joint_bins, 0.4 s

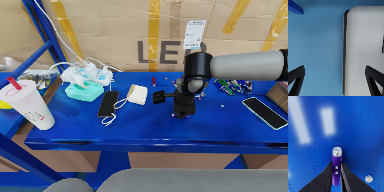R joints -69 39 -79 -118 27 73 -37, 400 -72 13, 0 -1 -100, 99 -12 0, 12. L joints 58 60 -6 -107 40 11 13, 73 287 -375, 28 -1 -96, 0 -100 1, 89. Torso joints 512. Base. Camera 65 59 459, 70 2 -71, 1 -100 -1

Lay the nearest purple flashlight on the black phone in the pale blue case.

99 137 123 124 141 118 114 16 128 128 128 128 128 128 128 252 128 128 128 128
